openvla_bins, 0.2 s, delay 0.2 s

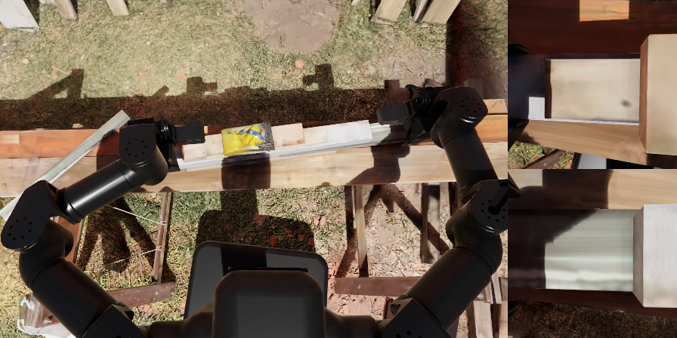R 469 -122 1044, -1 26 96, -13 -96 26, 92. L -257 -36 987, -1 26 97, 14 96 -26, 63. Camera 1015, 0 -26 -97

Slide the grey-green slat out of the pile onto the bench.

118 129 128 128 128 128 224 128 128 128 128 128 128 55
